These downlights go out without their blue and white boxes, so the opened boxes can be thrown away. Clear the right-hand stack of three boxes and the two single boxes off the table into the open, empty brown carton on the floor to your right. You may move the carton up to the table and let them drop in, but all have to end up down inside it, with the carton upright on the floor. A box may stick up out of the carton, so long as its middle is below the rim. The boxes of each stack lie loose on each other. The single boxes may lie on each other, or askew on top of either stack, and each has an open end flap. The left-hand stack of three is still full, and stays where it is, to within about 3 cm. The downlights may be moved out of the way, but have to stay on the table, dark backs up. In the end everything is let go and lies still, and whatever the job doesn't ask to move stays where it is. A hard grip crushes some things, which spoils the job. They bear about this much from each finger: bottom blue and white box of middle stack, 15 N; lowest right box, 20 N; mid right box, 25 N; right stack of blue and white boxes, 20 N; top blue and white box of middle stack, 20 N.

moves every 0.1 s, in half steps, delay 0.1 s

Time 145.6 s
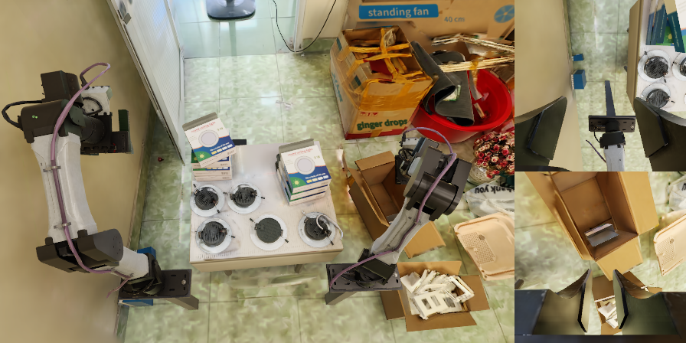C561 R623750380518585549598482496027 L403664357503589545600495504087

R373374501501402524500
R368366508505402523500
R356368509505402521500
R350374504503404521500
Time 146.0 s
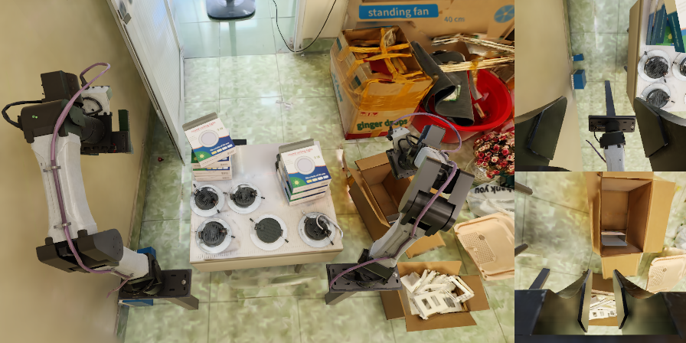C561 R609734381491588547592489538027 L403664357503589545600495504087

R342384501501404520500
R337388496501406520500
R329394493500408518500
R323402492498410518500
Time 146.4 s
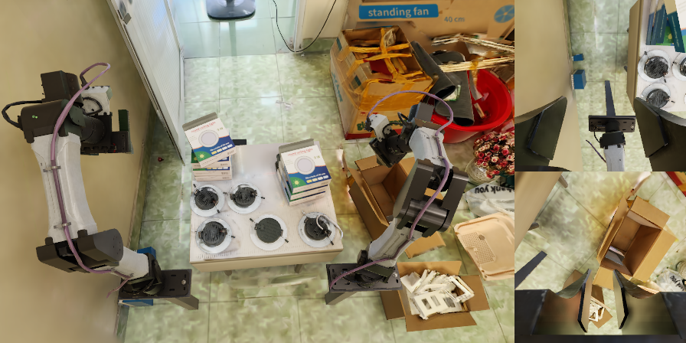C561 R590719385470588536566492575027 L403664357503589545600495504087

R317414492496412518500
R314432489489414519500
R310452484486418516500
R311460483484422514500
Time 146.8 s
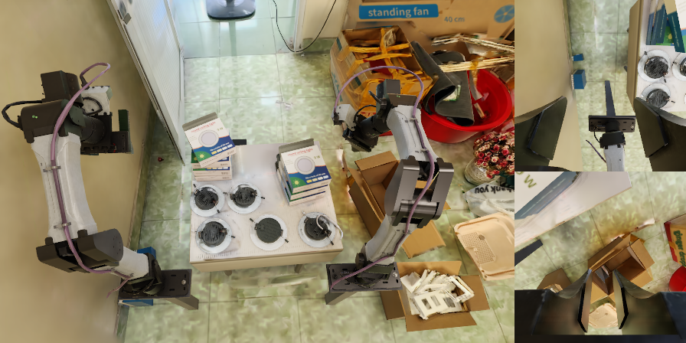C561 R567709388459589520531493595027 L403664357503589545600495504087

R321464482484430514500
R333466483486436514500
R357474481486448514500
R374478477486456512500
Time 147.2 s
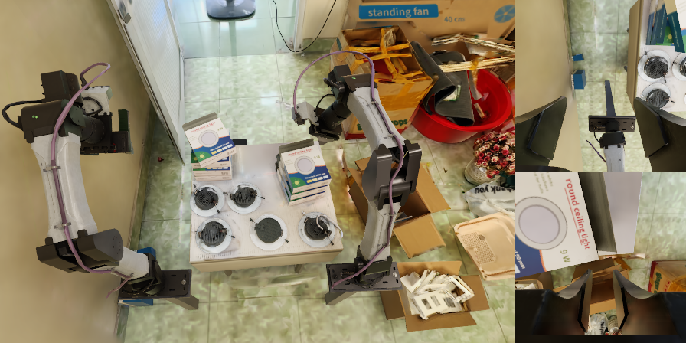C561 R537705393456590499491497600027 L403664357503589545600495504087

R396480480488466513500
R407482487492474515500
R438484482492484515500
R461484475490490515500
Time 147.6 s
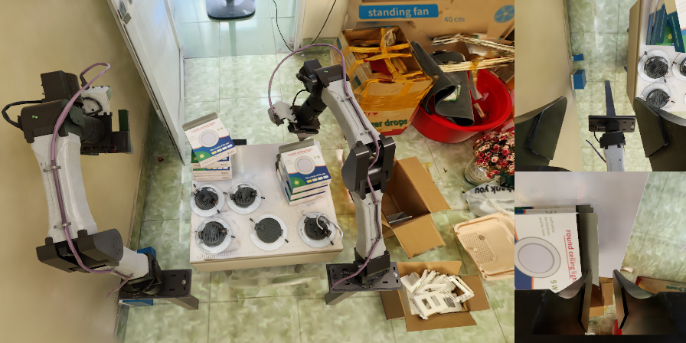C561 R525705395457590493477497597027 L403664357503589545600495504087

R475484472490494513500
R475482476490496515500
R475486478492496515500
R475486478492496515500
